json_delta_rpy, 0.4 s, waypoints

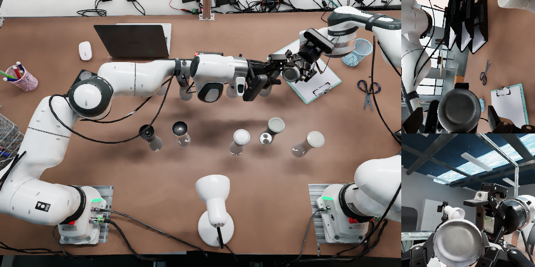R 437 -294 275, -73 62 30, 67 74 10, 65. L 436 -282 284, 8 -96 -27, -18 25 -95, 89. Camera -44 18 1044, 32 2 -95, -1 -100 -2

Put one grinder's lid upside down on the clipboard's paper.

{"right": {"position": {"x": 67.1, "y": -53.6, "z": -39.5}, "rotation": {"roll": -12.7, "pitch": -11.7, "yaw": -1.4}, "grip": 0.28}, "left": {"position": {"x": -9.7, "y": 42.6, "z": 9.7}, "rotation": {"roll": 4.0, "pitch": 5.7, "yaw": 5.6}}}
